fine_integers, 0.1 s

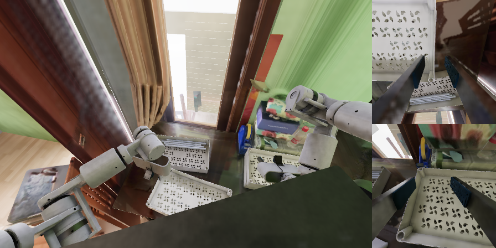R 323 -472 170, 73 -25 -64, -35 -94 -3, 64. L 394 59 149, -4 2 -100, 58 81 0, 36. Base. Head -16 52. Camera 59 -16 882, 63 -15 -76, -26 -97 -3
32318,-47225,16986,26905,-4996,12670,6372,39401,5863,14910,-9448,-29537,-121,3602,0,0,0,-2776,9086

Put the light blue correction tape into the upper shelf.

34763,-52272,17142,26297,-4126,13989,6388,39400,5869,14794,-9470,-29542,-92,3590,-3,-3,1,-2773,9072
